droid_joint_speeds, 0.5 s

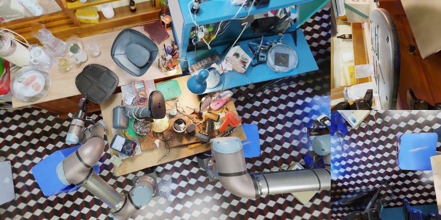R joints -7 -102 93 -89 -78 -85, 133 -716 400, 20 -16 -97, 20 97 -12, 37. L joints 114 -36 98 -221 -133 -67, 700 518 91, 90 -34 -27, -20 21 -96, 59. Camera 258 53 1395, 17 -4 -98, -25 -97 0

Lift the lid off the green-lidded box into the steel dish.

[0.00, 0.00, 0.00, 0.00, 0.00, 0.00, 0.56, -0.03, -0.46, 0.23, 0.47, 0.09, -0.12, 0.31]
